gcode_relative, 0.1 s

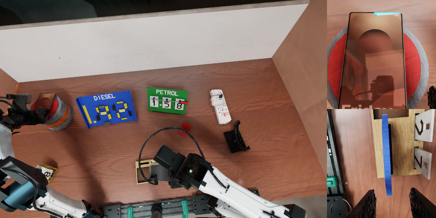R 128 -80 160, 9 18 -98, 100 2 10, 34. L 454 503 172, 68 -7 -73, -11 -99 -1, 95. Camera 49 -50 878, 45 -3 -89, -10 -99 -2

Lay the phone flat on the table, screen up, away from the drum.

T1 G91 G1 X0.0 Y0.0 Z0.0 A0.0 B0.0 C0.0 S33.9
T2 G91 G1 X-0.4 Y-0.3 Z0.1 A0.0 B-0.1 C0.1 S95.4
